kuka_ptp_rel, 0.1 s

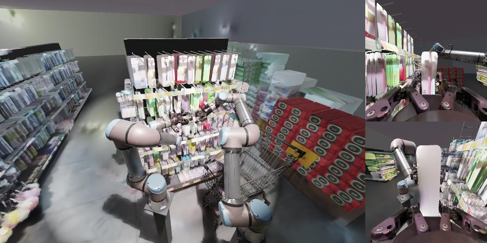R joints 104 -50 37 -34 -38 39, 516 177 1200, -60 66 -46, 73 69 3, 54. L joints 84 -93 132 -220 -131 -177, 477 213 1252, 69 -72 -1, -72 -69 -4, 78. Camera -466 0 1823, 81 23 -54, 27 -96 0

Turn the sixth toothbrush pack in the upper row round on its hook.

R: PTP_REL {A1 0.02, A2 -0.02, A3 0.06, A4 -0.09, A5 0.04, A6 0.06}
R: GRIP(14.4)
L: PTP_REL {A1 -1.02, A2 0.63, A3 -0.65, A4 0.02, A5 1.02, A6 0.01}
L: GRIP(77.2)
